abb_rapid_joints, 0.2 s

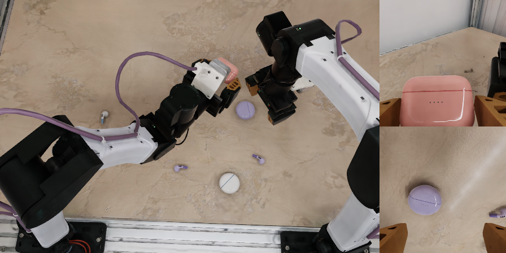R joints 22 111 89 -71 -7 82, 318 -155 85, -10 8 -99, -87 -50 4, 66. L joints -47 109 49 46 -11 -4, 373 -51 128, 79 -57 -22, -59 -81 -1, 60. Camera 18 16 802, 31 0 -95, 4 -100 1
T_ROB_R: MoveAbsJ [22.0,110.6,89.0,-71.5,-6.8,81.5], vmax, fine, tool0;
T_ROB_R: g_MoveTo 66.2;
T_ROB_L: MoveAbsJ [-47.1,108.7,49.2,46.4,-10.8,-3.6], vmax, fine, tool0;
T_ROB_L: g_MoveTo 60.3;

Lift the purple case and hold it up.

T_ROB_R: MoveAbsJ [22.1,112.0,89.1,-68.0,-2.6,83.4], vmax, fine, tool0;
T_ROB_R: g_MoveTo 66.3;
T_ROB_L: MoveAbsJ [-45.4,107.0,55.1,15.2,-20.5,-17.8], vmax, fine, tool0;
T_ROB_L: g_MoveTo 53.8;
